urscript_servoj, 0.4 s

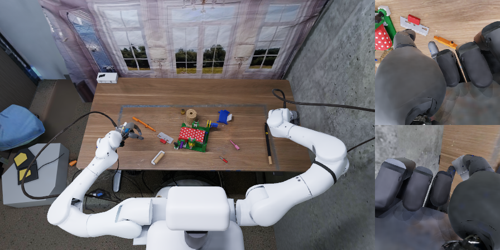R joints 85 -59 -167 -114 4 -58 38, 483 -539 225, -43 -42 -80, -70 71 0, 16, tips -61 -148 231, -60 -172 231, -26 -135 139, -12 -144 129, 5 -151 122. L joints 83 72 -23 -132 -7 43 -32, 449 292 181, -18 -41 -90, 82 45 -36, 28, tips -69 149 218, -68 186 218, -32 147 125, -13 153 117, 9 153 118. Camera -107 31 1335, 48 0 -88, 1 -100 1
servoj([1.4833, -1.0384, -2.9093, -1.9961, 0.0737, -1.0058, 0.6685]) # right
rq_move(210) # right
set_thumb([-0.061, -0.148, 0.231]) # right
set_index([-0.060, -0.172, 0.231]) # right
set_middle([-0.026, -0.135, 0.139]) # right
set_ring([-0.012, -0.144, 0.129]) # right
set_little([0.005, -0.151, 0.122]) # right
servoj([1.4427, 1.2496, -0.3929, -2.3108, -0.1164, 0.7490, -0.5629]) # left
rq_move(179) # left
set_thumb([-0.069, 0.149, 0.218]) # left
set_index([-0.068, 0.186, 0.218]) # left
set_middle([-0.032, 0.147, 0.125]) # left
set_ring([-0.013, 0.153, 0.117]) # left
set_little([0.009, 0.153, 0.118]) # left

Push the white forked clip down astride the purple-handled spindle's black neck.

servoj([1.4925, -1.0273, -2.8985, -2.0101, 0.0733, -1.0150, 0.6809]) # right
rq_move(255) # right
rq_move(172) # left
set_index([-0.068, 0.185, 0.218]) # left
